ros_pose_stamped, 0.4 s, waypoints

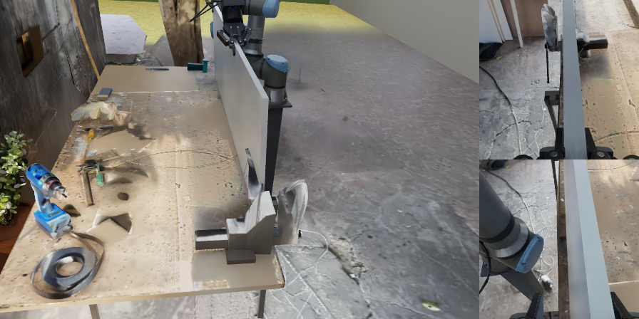R 255 95 402, 1 66 -75, 99 -9 -7, 59. L 336 854 406, 1 73 -68, 99 -8 -7, 18. Camera 681 2200 804, -23 -82 -53, -97 24 6
right_pose: {position: {x: 0.2552, y: 0.0946, z: 0.4021}, orientation: {x: -0.700, y: -0.622, z: -0.238, w: 0.258}}
right_gripper: {position: 0.0595}
left_pose: {position: {x: 0.3358, y: 0.8537, z: 0.4059}, orientation: {x: -0.683, y: -0.612, z: -0.269, w: 0.295}}
left_gripper: {position: 0.0180}

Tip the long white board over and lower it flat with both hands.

right_pose: {position: {x: 0.2728, y: 0.0934, z: 0.4023}, orientation: {x: -0.702, y: -0.618, z: -0.220, w: 0.275}}
right_gripper: {position: 0.0586}
left_pose: {position: {x: 0.3584, y: 0.8518, z: 0.4043}, orientation: {x: -0.690, y: -0.602, z: -0.254, w: 0.310}}
left_gripper: {position: 0.0004}
